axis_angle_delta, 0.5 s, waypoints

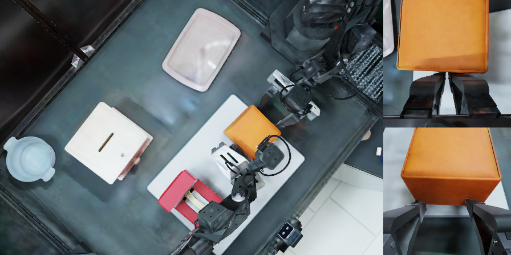R -72 -198 57, 5 78 -63, 100 -5 3, 48. L -59 -79 52, 28 -52 -81, -94 3 -34, 2. Camera 11 13 848, 7 -7 -100, -76 -65 0

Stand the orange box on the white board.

right position: -2.2 2.2 0.0; rotation: 0.86 0.06 -0.51 4.0; gripper: 4.9
left position: -2.5 -0.4 -0.2; rotation: -0.84 0.03 -0.54 7.7; gripper: 0.2
